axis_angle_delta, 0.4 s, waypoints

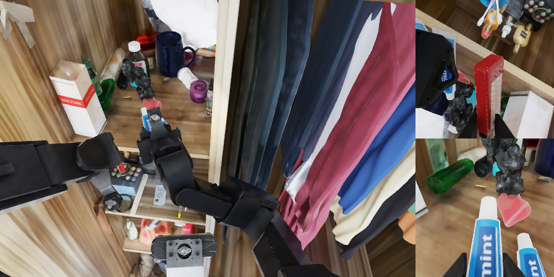R 451 88 436, 89 39 -24, 40 -92 0, 28. L 344 158 481, 72 -17 -67, -17 90 -40, 14. Camera -70 -10 983, 66 -6 -75, -6 -100 3

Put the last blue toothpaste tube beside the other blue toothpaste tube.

right position: 0.8 0.5 -1.0; rotation: -0.15 0.98 -0.11 1.9; gripper: 1.8
left position: 0.1 0.0 0.0; rotation: -0.16 -0.91 0.37 0.1; gripper: 0.0
